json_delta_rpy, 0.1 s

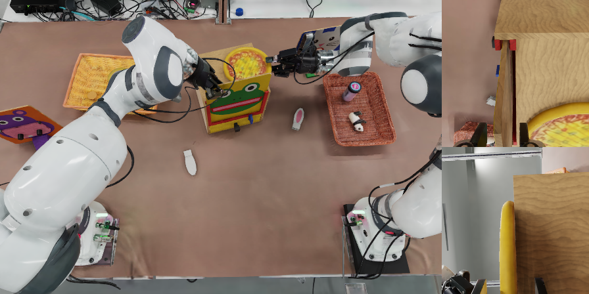R 522 -149 241, -3 100 0, 0 0 -100, 44. L 378 24 315, 13 -51 -85, 97 24 0, 30. Camera -98 23 1034, 35 0 -94, -1 -100 -1

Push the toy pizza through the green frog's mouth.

{"right": {"position": {"x": -0.2, "y": 0.0, "z": -0.3}, "grip": 0.06}, "left": {"grip": 0.36}}
